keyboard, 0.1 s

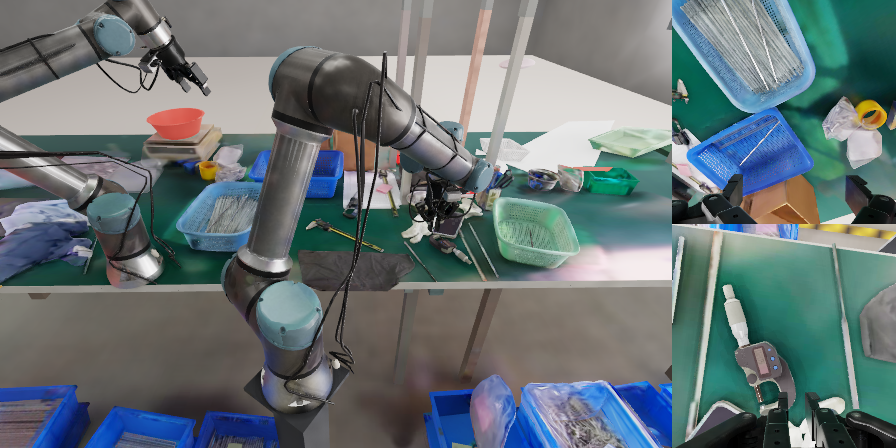R 301 633 929, 1 100 0, -99 1 -16, 18. L -423 280 1147, 28 87 40, -83 2 55, 87. Camera 706, 0 56 83, 100 0 0

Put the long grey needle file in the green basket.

R> a5 f2 s2 q1
